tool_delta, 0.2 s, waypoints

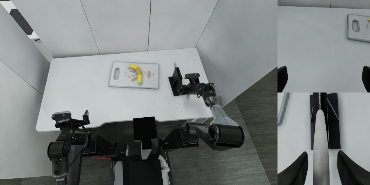R 273 814 437, -14 86 49, 99 7 15, 38. L -327 717 247, -7 56 83, 99 -4 11, 100. Camera 942, -2 89 45, 100 2 0

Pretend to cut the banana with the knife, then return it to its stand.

R499499500500500499495 L500500500500500500496
